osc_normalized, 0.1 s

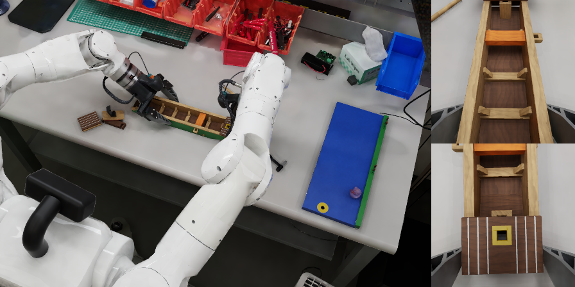R 561 -103 37, -4 25 -97, 99 15 -1, 68. L 530 100 22, 10 -70 -71, -99 -15 0, 66. Camera -101 -397 1181, 45 24 -86, 48 -88 0

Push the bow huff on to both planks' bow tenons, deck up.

[-0.001, 0.002, -0.003, 0.000, 0.000, 0.000, 0.36, 0.000, 0.000, 0.000, 0.000, 0.000, 0.000, 0.40]
